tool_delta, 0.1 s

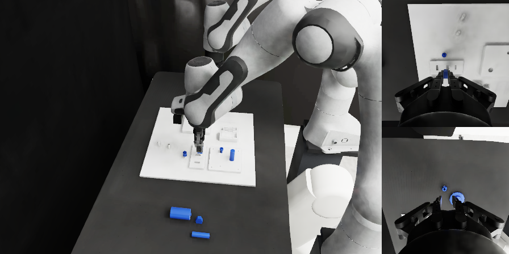R 94 793 1248, 1 100 -1, 99 -1 -12, 30. L 31 815 873, 2 100 1, 11 -1 99, 11. Camera 880, 0 64 77, 100 0 0

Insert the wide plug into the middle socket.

R513495520501500500499 L508507510501502499489
